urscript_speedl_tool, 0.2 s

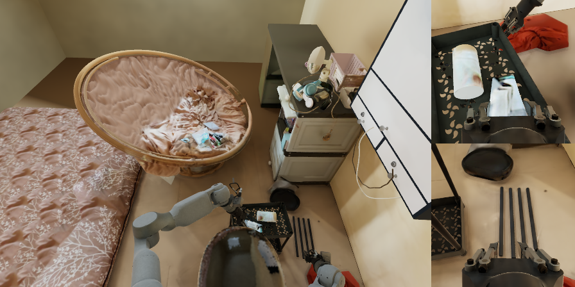R 510 1327 425, 8 79 61, 99 0 -12, 32. L 189 1182 510, 58 80 -17, -28 -1 -96, 58. Camera 1489, 0 73 69, 100 0 0

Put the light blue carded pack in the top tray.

speedl(in_tool([0.000, 0.000, 0.000, 0.00, 0.00, 0.00]), a=5) # right
rq_move(169) # right
speedl(in_tool([-0.032, 0.002, 0.041, 0.00, 0.00, 0.00]), a=5) # left
rq_move(202) # left
